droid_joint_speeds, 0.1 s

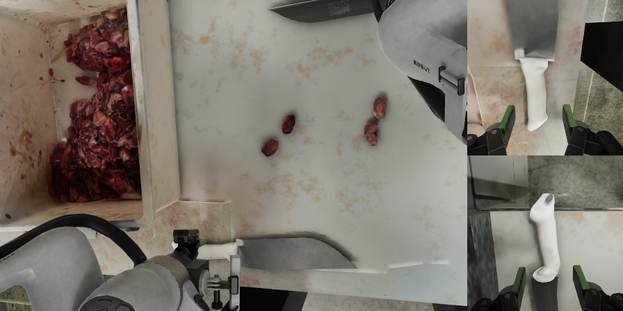R joints -3 60 19 -86 -34 138 123, 663 -126 56, -1 -11 -99, -100 -4 2, 63. L joints -92 -48 135 -164 116 139 20, 205 283 60, -7 4 -100, -100 -2 7, 64. Camera 453 -14 841, -6 28 -96, -2 -96 -28

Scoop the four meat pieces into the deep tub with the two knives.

[0.04, 0.13, -0.04, 0.10, 0.00, 0.04, 0.00, 0.30, -0.08, -0.21, 0.15, 0.12, 0.16, -0.08, -0.06, 0.30]
